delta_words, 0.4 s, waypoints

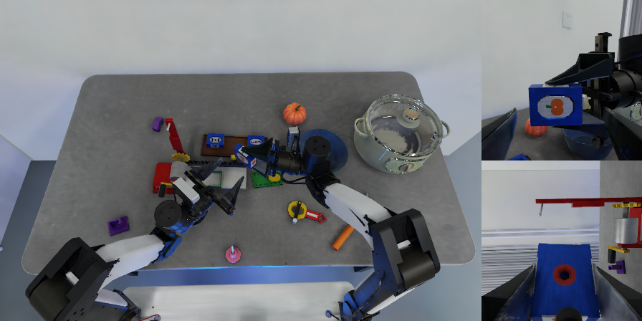R 14 680 377, -97 6 23, 5 100 -5, 46. L -27 674 328, 69 -16 71, 71 -6 -70, 74. Camera 914, 0 88 47, 100 0 0

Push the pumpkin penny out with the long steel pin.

R right 2 down 39 near 19 tipaway 16 ccw 5 tipright 8 close 45 L down 8 near 42 tipnear 8 cw 7 tipleft 17 close 52
